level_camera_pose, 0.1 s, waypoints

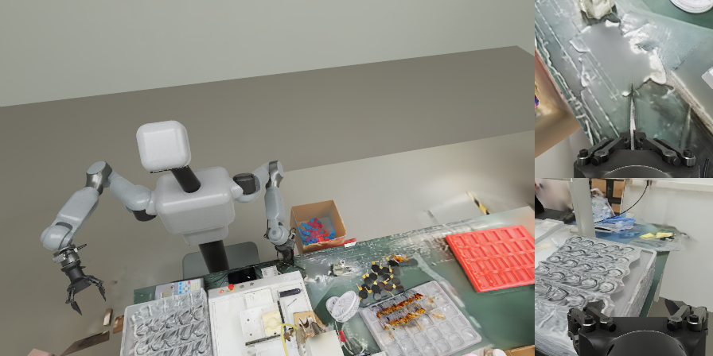R -679 1187 337, 46 58 -67, -82 -1 -58, 89. L 142 1533 655, 35 93 -13, -36 0 -93, 7. Camera 1547, 0 77 64, 100 0 0
R330797334546558433418499442089 L536883414535593487464500407007

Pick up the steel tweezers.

L538866410535593486464499407002
